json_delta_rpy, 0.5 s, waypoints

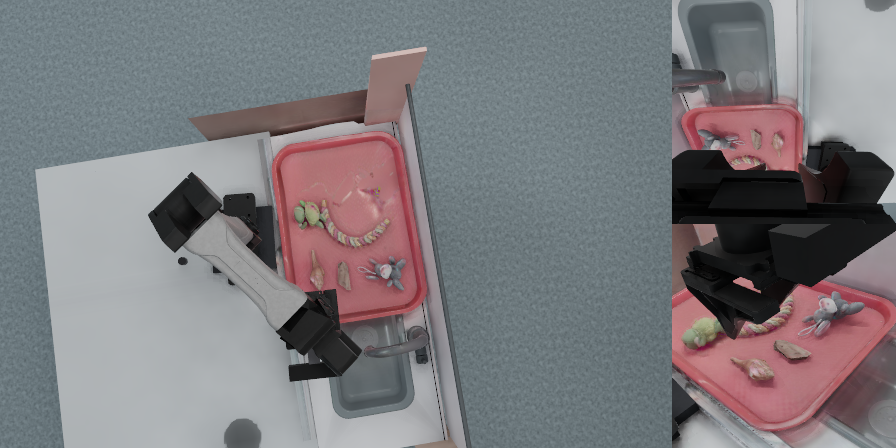R 146 -133 134, -2 -3 -100, -100 -2 2, 50. Camera 203 -109 1168, 0 11 -99, 100 -8 0

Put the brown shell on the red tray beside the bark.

{"arm": {"position": {"x": 1.1, "y": -1.9, "z": 2.9}, "rotation": {"roll": -0.2, "pitch": -0.2, "yaw": 0.8}, "grip": 0.67}}
